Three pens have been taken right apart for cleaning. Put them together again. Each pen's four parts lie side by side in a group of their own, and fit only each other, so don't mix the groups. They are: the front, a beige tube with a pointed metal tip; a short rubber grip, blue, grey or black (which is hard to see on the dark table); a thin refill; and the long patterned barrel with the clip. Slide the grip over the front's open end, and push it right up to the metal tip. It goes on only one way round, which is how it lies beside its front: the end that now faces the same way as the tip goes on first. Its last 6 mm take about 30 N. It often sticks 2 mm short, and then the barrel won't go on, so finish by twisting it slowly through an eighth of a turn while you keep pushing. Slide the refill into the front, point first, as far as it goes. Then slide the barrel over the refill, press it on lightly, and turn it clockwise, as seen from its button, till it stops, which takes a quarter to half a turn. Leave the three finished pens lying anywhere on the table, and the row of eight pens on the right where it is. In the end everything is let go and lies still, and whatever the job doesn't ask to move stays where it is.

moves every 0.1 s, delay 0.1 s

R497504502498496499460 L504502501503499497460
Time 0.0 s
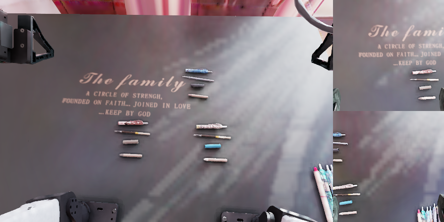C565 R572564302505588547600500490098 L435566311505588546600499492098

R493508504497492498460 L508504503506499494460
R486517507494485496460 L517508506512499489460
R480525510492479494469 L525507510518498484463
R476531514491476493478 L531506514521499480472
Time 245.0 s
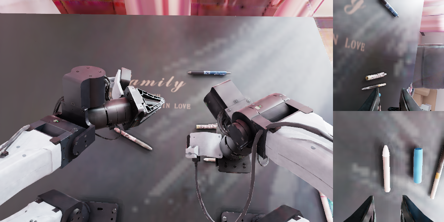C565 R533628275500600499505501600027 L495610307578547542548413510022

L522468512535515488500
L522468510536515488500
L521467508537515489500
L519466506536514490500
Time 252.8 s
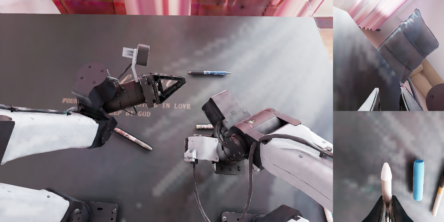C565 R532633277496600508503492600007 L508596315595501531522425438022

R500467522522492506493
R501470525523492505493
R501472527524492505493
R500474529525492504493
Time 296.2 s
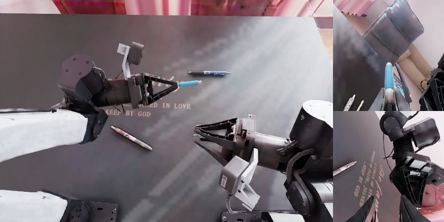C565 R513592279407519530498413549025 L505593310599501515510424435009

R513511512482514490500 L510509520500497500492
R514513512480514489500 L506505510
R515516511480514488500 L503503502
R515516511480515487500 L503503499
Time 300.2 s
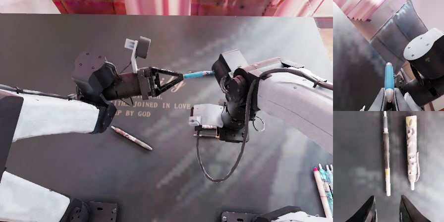C565 R536628292501600499511501599025 L508595317598501518513425436009

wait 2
R499505501
R499511501501499500500
R499518501
R500522500
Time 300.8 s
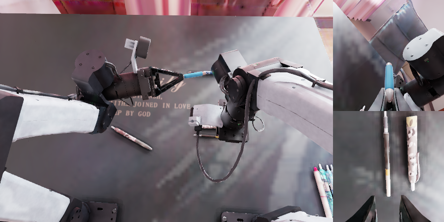C565 R536629292501600499510501599025 L508595317598501518513425436009

R500521500
R500518501
R499516502
R500515501
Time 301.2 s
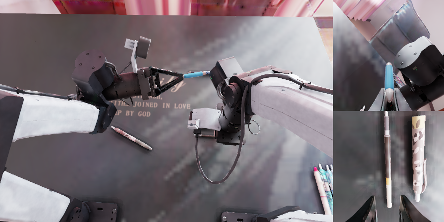C565 R536634291501600499510501599025 L508595317598501518513425436009

R500514500
R500514500
R500514499
R500514499
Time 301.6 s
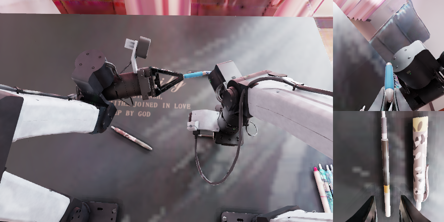C565 R536637292501600499510501599025 L508595317598501518513425436009

R501511499
R500508499
R501506499
R501506498
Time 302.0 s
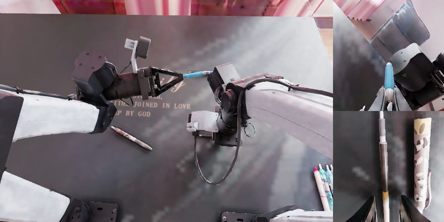C565 R536638292501600499510500599025 L508595317598501518513425436009

R501506497
R501506497
R501504497
R501502499
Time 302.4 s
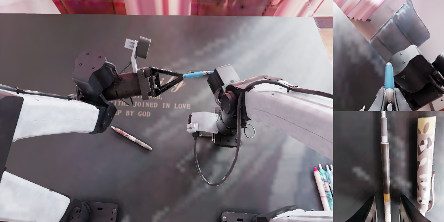C565 R536639292501600499510500599025 L508595317598501518513425436009

R501502499
R500502499
R500502499
R501502499
R501502499
R500502499
R501502499
R501502499
R501502499
R501502499500499500474
R501502499500499500474
R501502497499499500490
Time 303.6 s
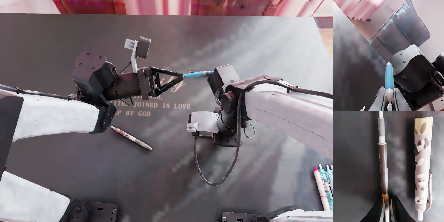C565 R536639292501600500510500599009 L508595317598501518513425436009

R501502497
R501502497
R501502497
R501495497
R501488497
R501480499502499502497
R502472501505499503497
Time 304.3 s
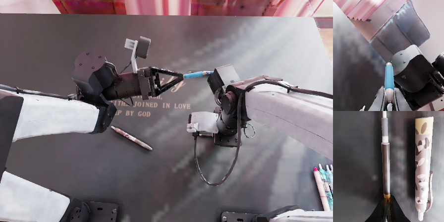C565 R536639292501600500510500599003 L508595317598501518513425436009

R503464509513498505497
R504461513518497507497
R506464516522496508497
R506468517523495508497
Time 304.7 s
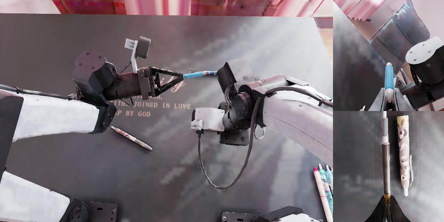C565 R537631293498599510509490599003 L508595317598501518513425436009

R504471520524494508497
R502470525526494508497
R501469527528494507497
R501468529529494507497
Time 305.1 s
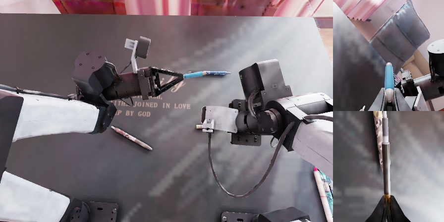C565 R541624297491594533508467594003 L508595317598501518513425436009

R501467530530494506497
R501466531531494506497
R500464532532494505497
R500462533533494504497
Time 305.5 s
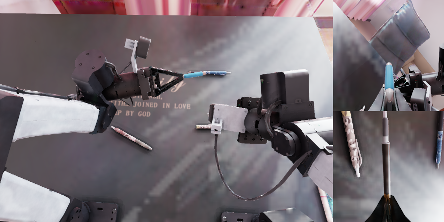C565 R543619302486583554507446584003 L508595317598501518513425436009

R500460533534494503497
R501459533534494502497
R500457533535495502497
R500455533536495501497
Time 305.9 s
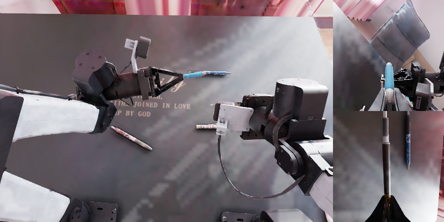C565 R545615308483567572506428569003 L508595317598501518513425436009

R500453532537495500497
R500450532538496499497
R499449531539497498497
R499449529538497498497
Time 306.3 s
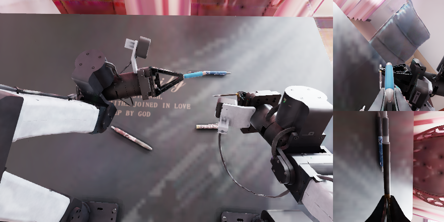C565 R545612313481551584505415552003 L508595317598501518513425436009

R499452523532498499497
R498449520532498498497
R497450518531499498497
R497456515529499498497
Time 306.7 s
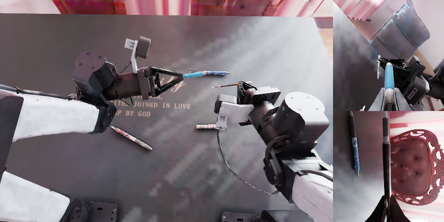C565 R545608319480530594502405531003 L508595317598501518513425436009

R499459512524500498497
R496458510523500498497
R494459508521500499497
R492466506519501499497
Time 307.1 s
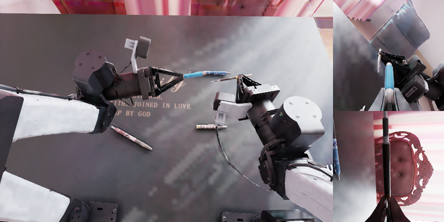C565 R544604322480517596500401517003 L508595317598501518513425436009

R495469505516502499497
R498471505514502499497
R502471504513502500497
R502475504511502500497
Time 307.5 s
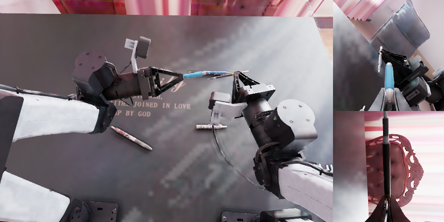C565 R542602322479510597499401510003 L508595317598501518513425436009

R502478503509501500497
R501480503508501500497
R501482502507501500497
R501485502506501500497
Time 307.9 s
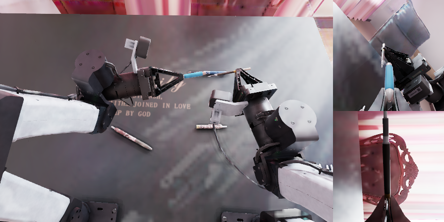C565 R542599323480506598499400506003 L508595317598501518513425436009

R500488502504500500497
R499491502
R499494501
R499497501
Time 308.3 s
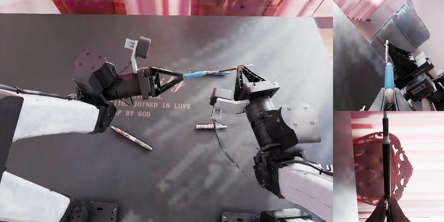C565 R543597323481502598499400502003 L508595317598501518513425436009

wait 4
R500502500
R500502500
R500502500
R500502500
hold
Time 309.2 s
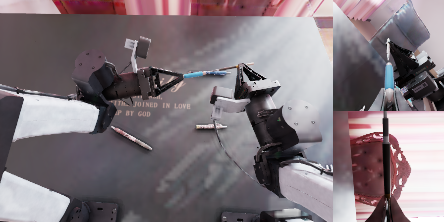C565 R542596323481501598499400501003 L508595317598501518513425436009

hold
hold
hold
hold
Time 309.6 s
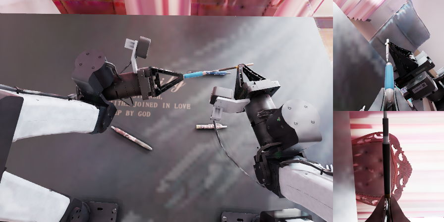C565 R542596323481502598499400502003 L508595317598501518513425436009

R497500499
R495500498500500501497
R494500497
R494501497
R495502498
R498504498
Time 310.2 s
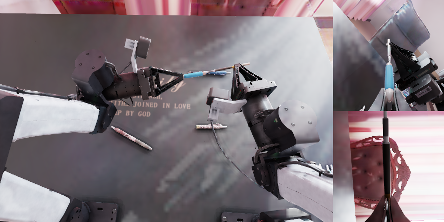C565 R539595323479501598499400501003 L508595317598501518513425436009

R501504499
R503504499
R503504499
R502504499
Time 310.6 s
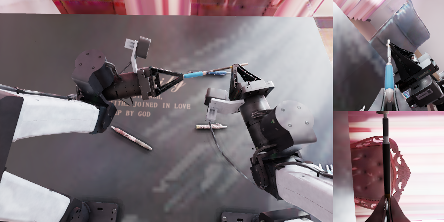C565 R539595323479501598499400501003 L508595317598501518513425436009

R502504499
R502504499
R501504499
R501504499
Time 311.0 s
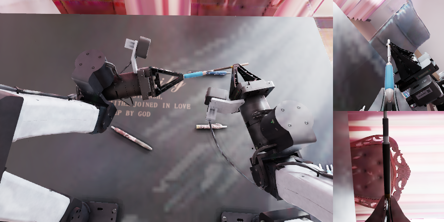C565 R539595323480501598499400501003 L508595317598501518513425436009

R500504499
R500504498
R500503499
R500502499
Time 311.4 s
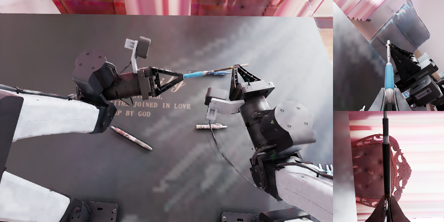C565 R539596322481502598500400502003 L508595317598501518513425436009

hold
hold
R499500500
R499499500
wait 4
R500498500
R500498500
R500497500
R500497501
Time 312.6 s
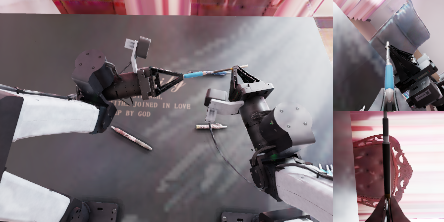C565 R539596322480502598500400502003 L508595317598501518513425436009

R500497501
R500498501
R500498501
R500497501
R500497501
R500497501
R500497501
R500497501
R500497501
R500498501
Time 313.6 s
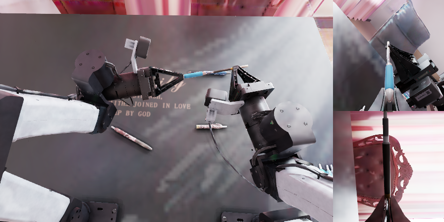C565 R539596322481503598500400503003 L508595317598501518513425436009

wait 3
R498499500
R495500499
R494500499
R495500499
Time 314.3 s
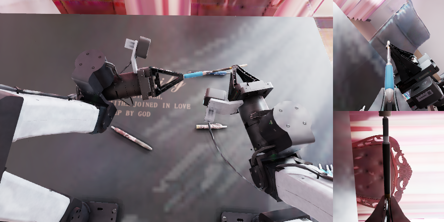C565 R538596322480502598500400502003 L508595317598501518513425436009

R496500499
R496500499
R494500499
R493500498
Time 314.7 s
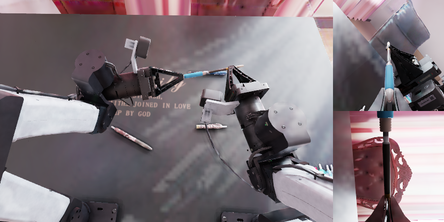C565 R536596322480502598500400502003 L508595317598501518513425436009

R490500498
R488500497
R486500497
R485500497
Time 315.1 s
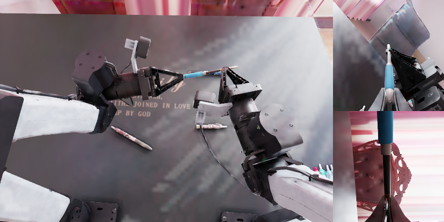C565 R532596321479502598500400502003 L508595316598501518513425436009

R491500499
R492500500
R491501500
R489501500
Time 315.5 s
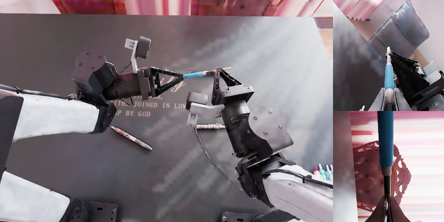C565 R528595320480502598499400502003 L508595316598501518512425435009

R491501500
R492500499
R493501499
R493500499
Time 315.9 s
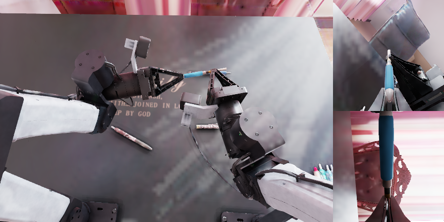C565 R525595319481502598499400502003 L508595317598501519513425435009

R493500500
R496500500
R499500501
R498500501
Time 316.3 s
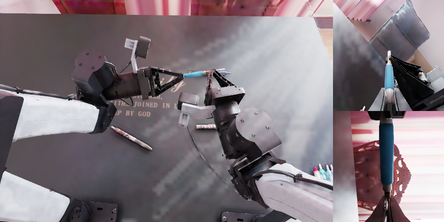C565 R525595319482502598499400502003 L508595317598501519513425435009

R498500501
R498500500
R498501501
R498500501
R498501501
R498500500
R497500500
R497500499
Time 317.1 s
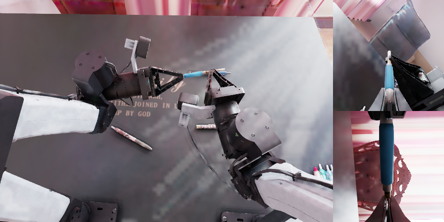C565 R525596319482502598499400502003 L508595317598501519513425436009

R498500500
hold
hold
hold
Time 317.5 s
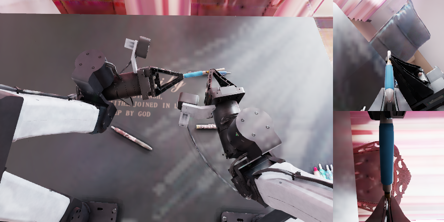C565 R524596320482502598499400502003 L508595317598501519513425436009

hold
R499500499500500500527
R499499499500500500527
R500500499500500500519
R502500500
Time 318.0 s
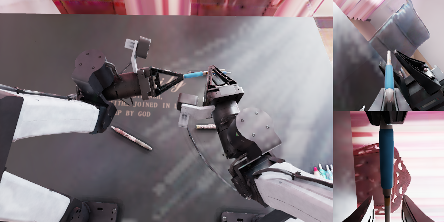C565 R524596319480502598499400502029 L508595316598501518513425436009

R503500500
R503500500
R504500491
R506500482
R507503478496501499500 L498500502497498499492
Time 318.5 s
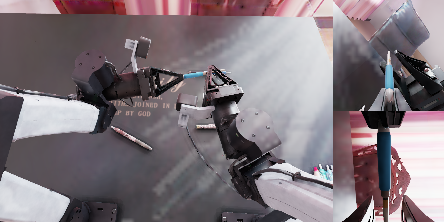C565 R523594318479500598500400500029 L508595316598501518512425436009

R508511479490502497500 L497500503493498499492
R507521484481501495500 L493500506487497497492
R506533485474500493500 L491500508482496496492
R505539488468500491500 L488500509479495496492
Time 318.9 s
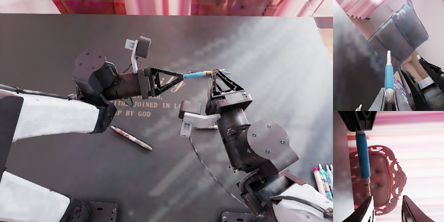C565 R524590313478500598502400500029 L508595316598501518512422439009

R503541489466499491500 L486500511478494495492
R503544488464499491500 L486500511477494495492
R503546486464499492500 L486500511476495494492
R504545485464500492500 L486500511476495494492
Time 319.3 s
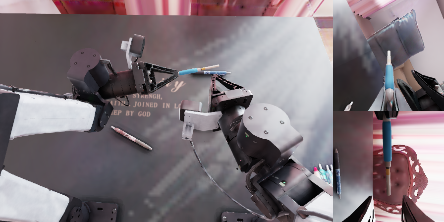C565 R524594310478526594495404526029 L504595319598501522510409459009

R504542484465500493500 L486500511476495494492
R504540484466501494500 L488500509479495494492
R506538483466502494500 L490500508482496495492
R506536482467503495500 L493500506488497496492
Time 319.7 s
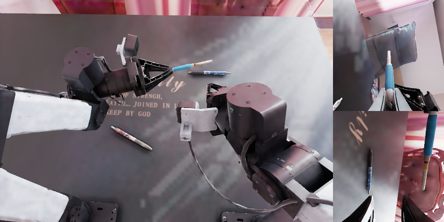C565 R523601308479553582490415552029 L501595322597501526507402479009

R506534482467503495500 L495500504493498498492
R506532481467504496500 L496500503496498498492
R507531481467504496500 L496500503498498499492
R507530480468505496500 L496500503
